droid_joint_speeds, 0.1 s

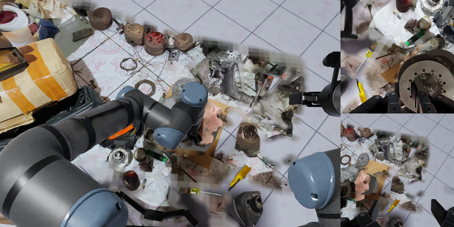R joints -71 -54 -113 -78 81 15, 373 -362 666, 44 -2 -90, 1 -100 3, 87. L joints -119 -107 -114 -49 90 207, 392 -65 315, 0 0 -100, 82 57 0, 23. Camera 11 -25 1280, 43 3 -90, 8 -100 1

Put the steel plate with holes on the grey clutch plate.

[0.00, 0.00, 0.00, 0.00, 0.00, 0.00, 0.01, -0.02, 0.12, -0.14, 0.02, 0.00, -0.02, 1.00]
